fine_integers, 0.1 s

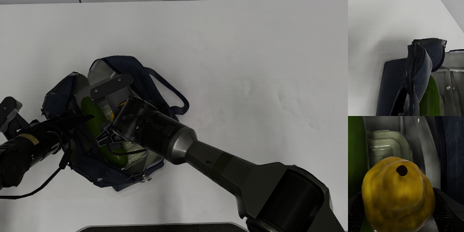R 320 63 119, 32 14 -94, 47 -88 3, 65. L 315 189 134, 60 -26 -76, 42 -70 57, 11. Camera 11 -22 940, 37 0 -93, -1 -100 0
32009,6343,11936,-29444,-7454,-5448,6535,31487,18864,13401,24347,8356,7033,1058

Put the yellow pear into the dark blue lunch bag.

35265,7903,10713,-29535,-7663,-6169,2511,31490,18875,13405,24347,8345,7037,0
